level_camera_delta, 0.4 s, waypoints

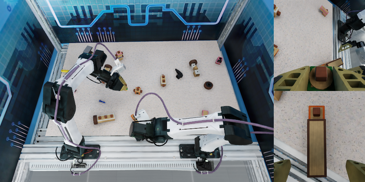R 18 842 268, -23 87 44, 87 -2 50, 75. L -75 740 448, 84 49 -24, 10 -57 -81, 30. Camera 933, -2 87 49, 100 2 0

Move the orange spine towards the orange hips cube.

R496497498498498503501 L500500500500500500488
